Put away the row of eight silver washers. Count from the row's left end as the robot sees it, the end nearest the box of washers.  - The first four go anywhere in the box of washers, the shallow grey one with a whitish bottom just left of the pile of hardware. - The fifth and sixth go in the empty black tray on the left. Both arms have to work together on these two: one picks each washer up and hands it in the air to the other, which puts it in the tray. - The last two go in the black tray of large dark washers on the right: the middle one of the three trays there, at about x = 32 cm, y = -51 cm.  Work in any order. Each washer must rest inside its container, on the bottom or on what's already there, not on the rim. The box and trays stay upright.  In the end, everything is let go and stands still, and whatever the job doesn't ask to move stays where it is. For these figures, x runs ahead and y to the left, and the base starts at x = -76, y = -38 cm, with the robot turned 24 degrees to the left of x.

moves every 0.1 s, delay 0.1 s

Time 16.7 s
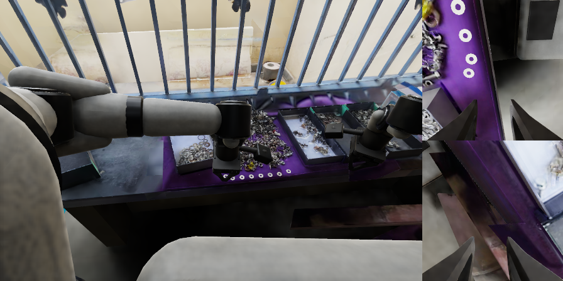C546 R605621342500600501548499588032e623542263 L512623334500600500495500400032e446542302

B519498496
B519498496
B519497496
B519497496
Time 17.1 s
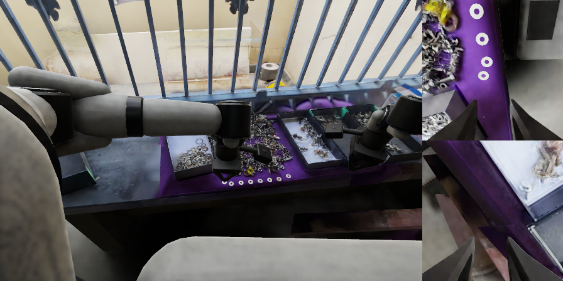C546 R604625344500600501548499588032e622545265 L512626336500600500495500400032e445545304

B519497496
B519498496
B519498496
B519498496
